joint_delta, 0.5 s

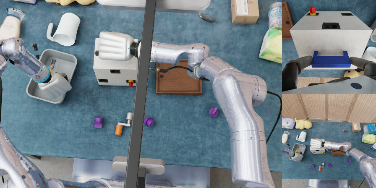R joints 94 -90 -3 -51 -110 44 10, 460 113 192, 31 2 -95, -7 100 0, 69, tips 1 90 125, -10 149 141, -17 88 82, -34 80 76, -54 84 76. L joints -51 -74 -30 -55 52 -59 154, 396 359 63, 53 53 -65, -44 -49 -76, 13, tips -10 103 115, 7 116 144, 12 80 78, 30 77 73, 48 81 67. Camera 2 -10 1221, 30 3 -95, 9 -100 0

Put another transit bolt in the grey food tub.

R500500500500500500500454t500500500i500499500 L502477504522505509509487t500500500
